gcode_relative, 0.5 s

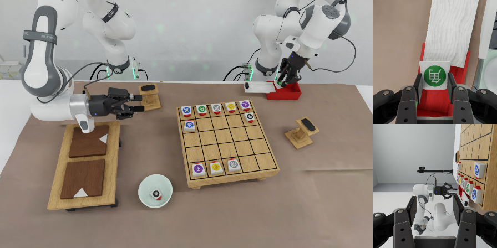R 516 -198 252, -8 100 0, 0 0 -100, 53. L 238 405 92, 3 -18 -98, -98 -17 0, 36. Camera 1052 -54 873, -59 1 -81, 0 100 2

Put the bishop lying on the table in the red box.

T1 G91 G1 X0.0 Y0.0 Z0.0 A0.0 B0.0 C0.0 S52.1
T2 G91 G1 X-6.6 Y43.8 Z-2.4 A-0.3 B0.2 C-5.7 S0.0
